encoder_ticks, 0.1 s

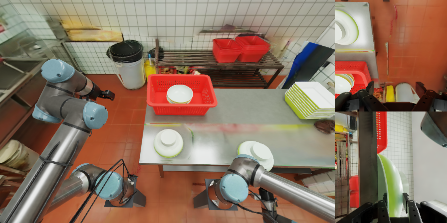R joints -44 -30 123 -59 -50 -113, 135 -599 25, 90 2 43, -43 -2 90, 35. L joints 73 -126 111 -102 -82 -15, 374 365 430, 47 1 -88, -1 100 1, 88. Camera -112 10 932, 63 2 -78, 2 -100 -1
1551,1709,3443,1377,1479,765,35,2881,618,3310,884,1118,1880,88

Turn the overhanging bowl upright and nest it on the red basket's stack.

1553,1686,3453,1391,1480,764,0,2881,618,3310,884,1118,1880,88
